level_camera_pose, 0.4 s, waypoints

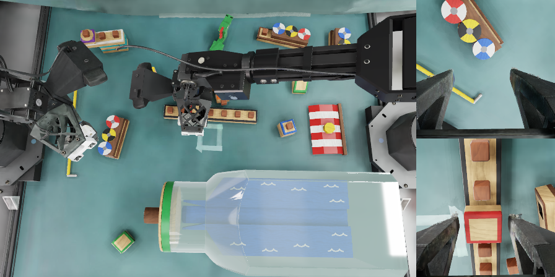R -21 634 201, 1 100 0, 7 0 100, 44. L -232 526 128, 17 99 0, 67 -11 -74, 49. Camera 667, 1 98 21, 100 -1 0
R495659300501600500507500600044 L442632282517599500567489426049

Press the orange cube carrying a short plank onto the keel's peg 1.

R497645302501600499528501596044 L442632282517598500566488426049
